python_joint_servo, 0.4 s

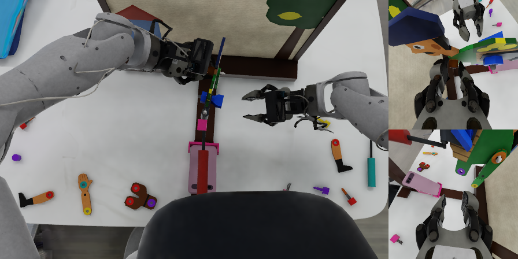R joints -8 -39 -20 -80 -59 -41 -34, 399 -96 199, -4 92 -39, 99 9 13, 38. L joints -8 -62 29 -71 46 -37 24, 475 2 262, -2 -82 -57, -94 21 -27, 19. Camera 193 31 1072, 17 0 -99, 1 -100 0
right.servo_j([-0.148, -0.684, -0.345, -1.395, -1.023, -0.718, -0.590])
right.gripper.move(0.038)
left.servo_j([-0.148, -1.077, 0.512, -1.247, 0.801, -0.652, 0.414])
left.gripper.move(0.019)

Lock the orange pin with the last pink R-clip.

right.servo_j([-0.108, -0.646, -0.391, -1.437, -1.204, -0.736, -0.617])
right.gripper.move(0.039)
left.gripper.move(0.000)
